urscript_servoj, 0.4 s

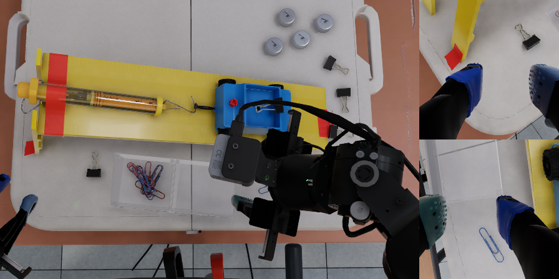R joints 24 39 -50 84 30 42 -29, 238 -65 87, 5 51 -86, 97 -22 -7, 35. L joints 19 -46 10 89 -27 -24 -1, 222 217 94, 61 -41 -68, -56 -83 0, 37. Camera 204 -35 638, 16 3 -99, 1 -100 -2
servoj([0.4108, 0.6766, -0.8706, 1.4639, 0.5219, 0.7404, -0.5088]) # right
rq_move(166) # right
servoj([0.3372, -0.7964, 0.1791, 1.5593, -0.4746, -0.4150, -0.0113]) # left
rq_move(161) # left

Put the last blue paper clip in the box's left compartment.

servoj([0.8179, 0.8409, -1.4843, 1.2669, 0.3076, 0.7747, 0.1853]) # right
rq_move(148) # right
